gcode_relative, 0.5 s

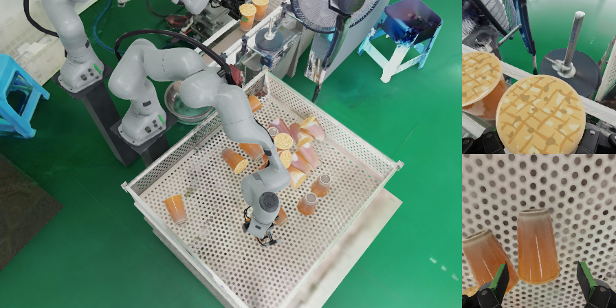R -46 -900 -81, 2 5 -100, -88 47 1, 88. L 734 -188 94, 40 -74 -54, -87 -48 1, 79. Camera -459 -1096 1399, 36 30 -88, 65 -76 0

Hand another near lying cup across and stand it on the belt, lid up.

T1 G91 G1 X0.3 Y-0.8 Z-0.9 A-0.1 B-0.1 C0.0 S87.3
T2 G91 G1 X-0.3 Y0.4 Z-0.1 A-0.1 B-0.1 C0.1 S38.0
